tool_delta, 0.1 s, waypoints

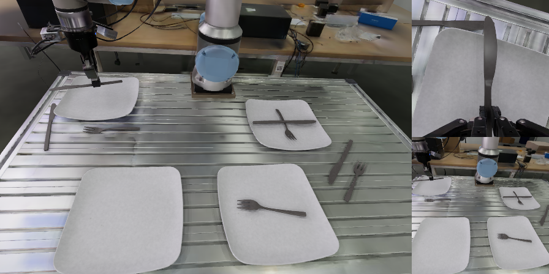R -319 411 630, 1 100 0, -33 0 94, 10. Camera 483, 5 71 70, 100 -7 0

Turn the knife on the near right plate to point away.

R505516499500500422490
